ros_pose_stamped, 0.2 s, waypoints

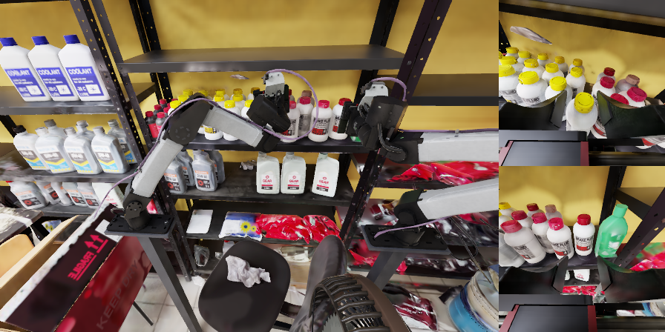R 277 -279 133, 100 -4 2, -4 -100 -1, 62. L 363 1 167, 95 23 20, 21 -97 13, 64. Camera -416 -8 443, 80 9 -59, 9 -100 -3
right_pose: {position: {x: 0.2765, y: -0.2789, z: 0.1335}, orientation: {x: 0.698, y: -0.016, z: 0.716, w: 0.011}}
right_gripper: {position: 0.0616}
left_pose: {position: {x: 0.3630, y: 0.0013, z: 0.1667}, orientation: {x: -0.623, y: -0.116, z: -0.773, w: 0.043}}
left_gripper: {position: 0.0642}

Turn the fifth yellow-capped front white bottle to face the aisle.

right_pose: {position: {x: 0.2766, y: -0.2788, z: 0.1333}, orientation: {x: 0.698, y: -0.016, z: 0.715, w: 0.011}}
right_gripper: {position: 0.0627}
left_pose: {position: {x: 0.3644, y: -0.0065, z: 0.1536}, orientation: {x: -0.630, y: -0.070, z: -0.770, w: 0.069}}
left_gripper: {position: 0.0641}
